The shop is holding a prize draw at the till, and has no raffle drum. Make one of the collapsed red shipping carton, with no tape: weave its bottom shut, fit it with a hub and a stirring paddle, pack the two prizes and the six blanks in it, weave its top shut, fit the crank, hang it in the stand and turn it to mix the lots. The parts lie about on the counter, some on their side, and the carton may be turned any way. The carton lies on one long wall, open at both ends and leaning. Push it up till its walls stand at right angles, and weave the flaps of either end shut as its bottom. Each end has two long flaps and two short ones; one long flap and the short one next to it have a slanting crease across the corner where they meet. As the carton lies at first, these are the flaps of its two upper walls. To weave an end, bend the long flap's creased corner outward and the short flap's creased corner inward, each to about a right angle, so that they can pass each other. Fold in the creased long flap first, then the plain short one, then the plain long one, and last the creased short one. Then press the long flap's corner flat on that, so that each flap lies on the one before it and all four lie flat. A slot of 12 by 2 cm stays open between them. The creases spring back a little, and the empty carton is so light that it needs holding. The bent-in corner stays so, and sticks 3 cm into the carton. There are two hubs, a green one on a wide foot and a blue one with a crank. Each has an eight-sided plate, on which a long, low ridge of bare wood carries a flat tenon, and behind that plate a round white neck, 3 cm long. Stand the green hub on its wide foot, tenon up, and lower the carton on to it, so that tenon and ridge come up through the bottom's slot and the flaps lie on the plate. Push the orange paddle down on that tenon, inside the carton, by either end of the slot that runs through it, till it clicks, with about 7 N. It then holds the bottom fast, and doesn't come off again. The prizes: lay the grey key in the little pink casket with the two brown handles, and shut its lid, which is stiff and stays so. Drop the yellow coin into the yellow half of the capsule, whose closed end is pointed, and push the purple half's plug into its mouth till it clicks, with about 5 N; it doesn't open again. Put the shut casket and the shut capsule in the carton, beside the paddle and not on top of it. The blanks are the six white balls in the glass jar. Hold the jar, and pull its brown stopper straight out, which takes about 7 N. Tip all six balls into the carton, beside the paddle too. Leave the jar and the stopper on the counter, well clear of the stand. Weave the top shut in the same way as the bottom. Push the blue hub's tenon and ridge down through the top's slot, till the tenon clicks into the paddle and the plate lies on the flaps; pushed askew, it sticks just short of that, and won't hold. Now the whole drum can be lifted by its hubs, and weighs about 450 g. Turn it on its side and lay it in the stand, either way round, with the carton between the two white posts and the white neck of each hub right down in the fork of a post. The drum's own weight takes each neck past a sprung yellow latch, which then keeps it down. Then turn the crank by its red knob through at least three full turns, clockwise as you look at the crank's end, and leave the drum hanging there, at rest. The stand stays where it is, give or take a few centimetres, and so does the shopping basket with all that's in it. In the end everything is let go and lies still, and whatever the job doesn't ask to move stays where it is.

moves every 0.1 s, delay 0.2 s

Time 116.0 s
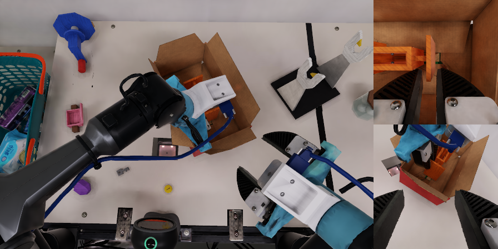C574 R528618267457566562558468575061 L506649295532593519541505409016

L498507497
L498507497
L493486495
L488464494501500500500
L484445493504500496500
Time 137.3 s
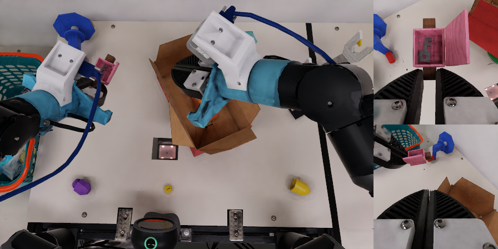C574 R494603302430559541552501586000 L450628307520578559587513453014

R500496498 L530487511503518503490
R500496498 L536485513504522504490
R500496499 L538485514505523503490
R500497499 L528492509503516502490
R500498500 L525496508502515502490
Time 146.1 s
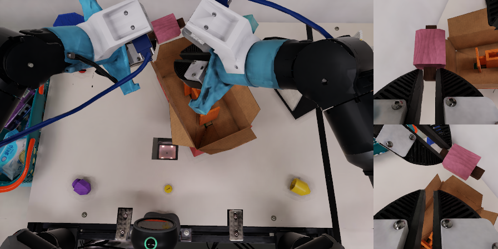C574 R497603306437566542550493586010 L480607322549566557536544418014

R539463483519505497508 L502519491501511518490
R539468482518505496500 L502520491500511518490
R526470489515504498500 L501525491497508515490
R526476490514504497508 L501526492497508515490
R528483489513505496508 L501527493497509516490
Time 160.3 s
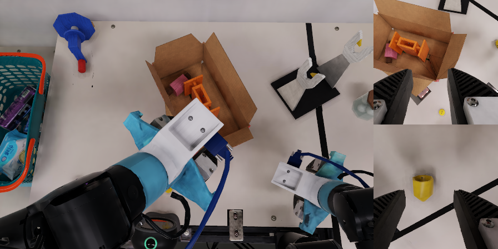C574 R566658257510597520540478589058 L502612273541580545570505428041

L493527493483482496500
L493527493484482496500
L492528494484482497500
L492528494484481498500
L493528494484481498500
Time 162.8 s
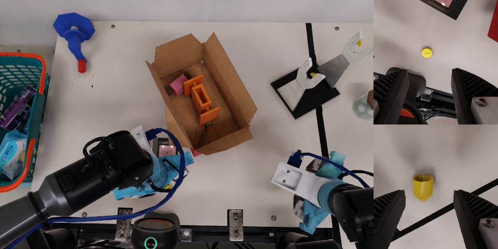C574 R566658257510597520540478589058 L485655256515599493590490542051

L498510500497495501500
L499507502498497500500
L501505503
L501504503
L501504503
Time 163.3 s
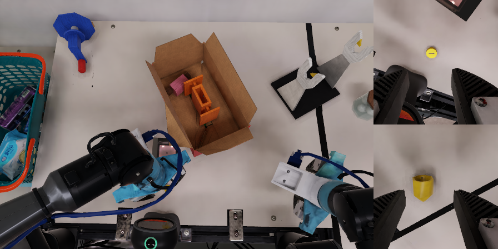C574 R566658257510597520540478589058 L484657255513599490587493548051

L501504503
L501504503
L500503502
hold
hold
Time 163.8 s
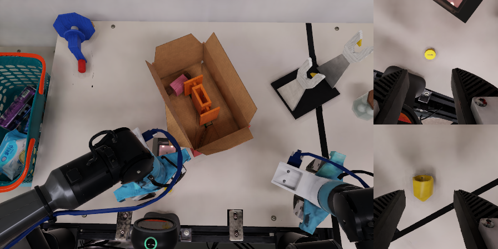C574 R566658257510597520540478589058 L484658256514599490587493549051

hold
hold
R502509499494501499500 L501514498499501502494
R503518498488502498500 L502529496497501504494
R503518498488503498500 L502530496497501504500
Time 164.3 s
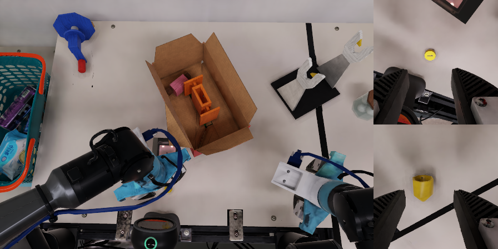C574 R566658257510598520540478589058 L484659256514599490587493549050

R504521499487504497492 L502529495497501503495
R505524500485505496492 L503526495498502502495
R506526500487504496493 L504522495
R506524500491503497500 L504519495
R505522500495501498500 L503512496
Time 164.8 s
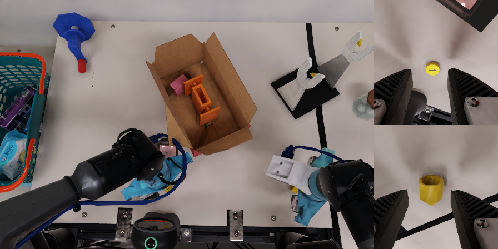C574 R567666255513599499543495590050 L484671255508599486587500549041

R505522497497501499500 L503507497
R505516496 L502504498
R505510495 L502503498
R504506496 L501503497
R503505495 L501504497
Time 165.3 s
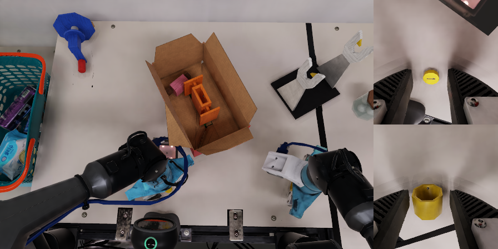C574 R567672257514599495544498590048 L484675255508599485587500549041

R503505494498500499460 L501504497
R503505494498500499460 L501503497
R503504495498500499466 L500503497
R502504496498500499468 L500504497
R502503496498500499468 L500504497
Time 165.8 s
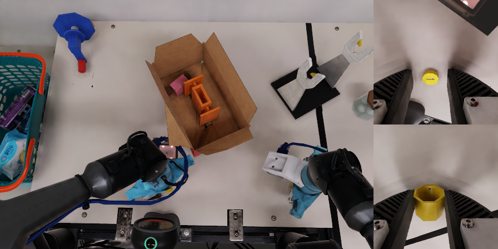C574 R568673256514599494545498590034 L485675255509599486587500549040

R502503496499500499468 L500503497
R502490496 L500504497500500500460
R502479496 L500504497500500500460
R501475497 L498503496499501501475
R500479501 L497496495499501502484
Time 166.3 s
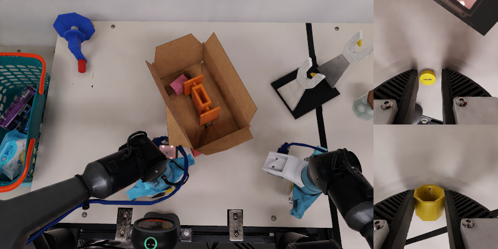C574 R568672256515599494545499589034 L485675255510599486587498549022

R499488502 L497490495499501502484
R499493502 L498486496499501502484
R498494502 L498483497
R498494502 L501481501
R498494503 L502481503
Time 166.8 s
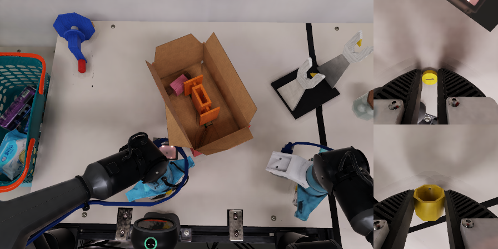C574 R569668255516598492545500589034 L484675254508598484587501548018

R498496502 L502482503
R499498501 L501482503
R499499500 L501482503
L501484503
L502487503
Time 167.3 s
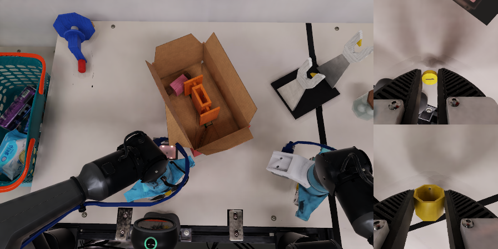C574 R569667255516598493545499589034 L484671253508598484588501548018

L502490503
L502491503
L501491503
L501491503
L501492503
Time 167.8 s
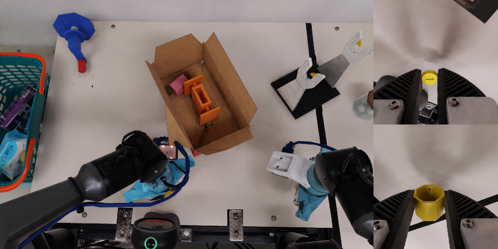C574 R569667255516599493545499589034 L485670253508598484588501548018

L501495502
L500498501
hold
hold
hold
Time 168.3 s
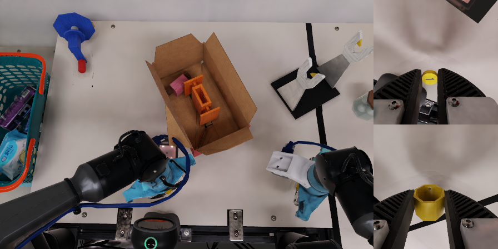C574 R569667255516599493545499589034 L485668254508599485588500548018

R496496512505498502490 L505487506502497495490
R491492524510495504490 L509474513504493490490
R489490530513493505490 L511468516505492488490
R488489534515492505490 L512464518505490487490
R488488536516492505490 L512463517504490486490
R488488534515492505490 L511465516504490486490
R488485535516492504490 L509463516504490486490
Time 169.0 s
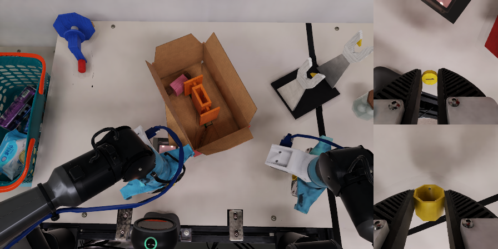C574 R565663263511599506539490592034 L488657259521597493583486553018

R487482536517493504490 L509461516504490486490
R488481535517493504490 L508461516504491486490
R486476539519492504490 L506454518505489484490
R484471543522491504490 L504447519505488482490
R482464547524491504490 L501440520506486480490
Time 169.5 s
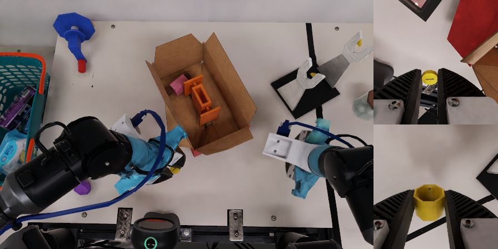C574 R561657276504596527531473591034 L491642265538592503572468561018

R482460548526491504490 L499437519506486479490
R481456547526491504490 L495437517506486479490
R481452545526491503490 L493437517506486479490
R480448543527492503490 L490437516506486479490
R480445542527493504490 L489437515506485479490
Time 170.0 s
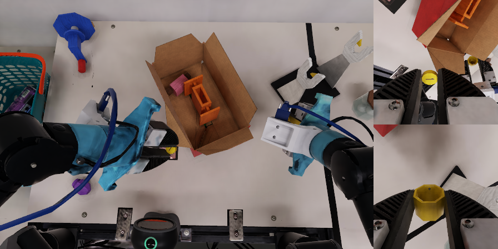C574 R555644293494583555522448582034 L489618272558579519549447569018

R479443540527494504490 L486439513506485479490
R479440538527495505490 L484440513505485478490
R478438536527496506490 L482443514504484478490
R477436534527496506490 L481446515503484478490
R478442529524497507490 L483456515502485481490
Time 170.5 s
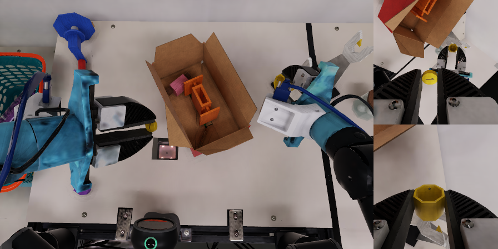C574 R547624308485560578518423562034 L483596276571561536520434572018

R479450526521497507490 L485464516501486483490
R481457523518498507490 L486470516500487485490
R480459521517498508490 L486476519498487485490
R479459520516498509490 L486480521497488486490
R478459519516498509490 L487483522496488486490
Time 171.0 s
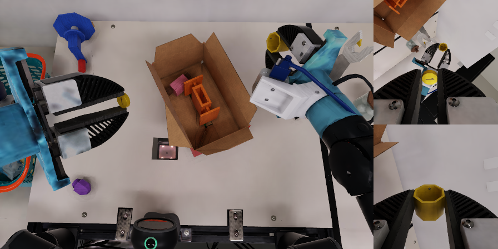C574 R538603317476533591522410539034 L476582280574546550492433574018

R475462519515498511490 L486490524495488487490
R472464518514497513490 L486495527493488487490
R473468517513497514490 L486500528493488488490
R469472516511497515490 L486508531491488489490
R463476515510496516490 L485513533489488489490
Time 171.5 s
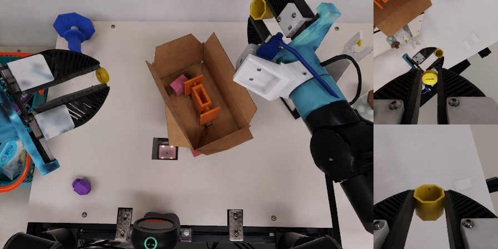C574 R527590324470513594533408523034 L470578287572539558471441575018

R464480513508496516490 L486514532489489490490
R463487511506495516490 L485516532489490490490
R461492509504495517490 L485519532489489490490
R459495508503494517490 L484520532489489490490
R458500506502494516490 L483523531488489490490
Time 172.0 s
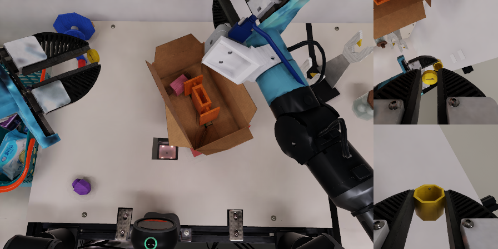C574 R512583329462497593549414517034 L464583297568540562455456578018

R459503505500494516490 L482524530488489490490
R458506503499493516490 L482525530488490490490
R473503502500496512490 L487517523492492492490
R474505500499496511490 L487518522492492492490
R470507498499495511490 L485521523491491492490
